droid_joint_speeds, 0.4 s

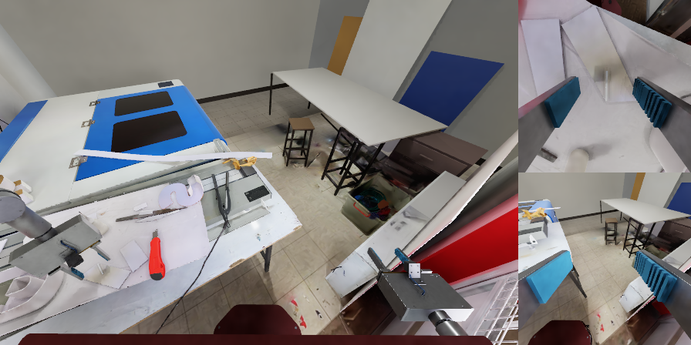R joints 47 -94 80 122 -33 -14 -155, 266 -384 105, 93 1 -38, 0 -100 -1, 74. L joints -88 -12 110 -114 -82 79 104, 247 520 44, -13 -16 -98, -77 64 0, 63. Torso joints 403. Base. Camera 59 0 648, 71 0 -70, 0 -100 1

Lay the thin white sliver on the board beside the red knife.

[0.00, 0.00, 0.00, 0.00, 0.00, 0.00, 0.00, 0.00, 0.00, -0.07, 0.04, 0.03, 0.08, -0.01, 0.02, 0.80, 0.000, 0.000, 0.000, 0.000]
